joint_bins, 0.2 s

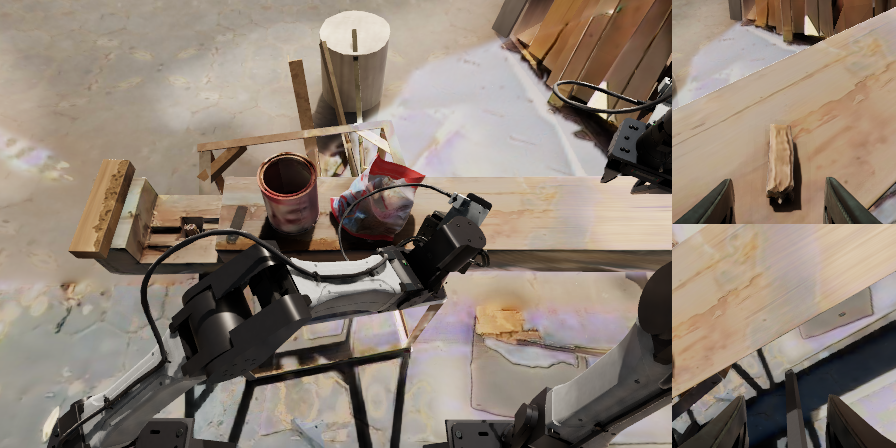R joints -23 106 107 -80 1 6, 350 -454 211, 16 -10 -98, -50 -87 0, 41. L joints -63 145 103 13 -25 -13, 362 -253 61, 74 -51 -43, -57 -82 -1, 44. Camera -10 -30 703, 50 1 -87, 0 -100 -1

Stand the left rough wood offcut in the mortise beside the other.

128 128 128 128 128 127 109 128 128 128 128 128 128 116
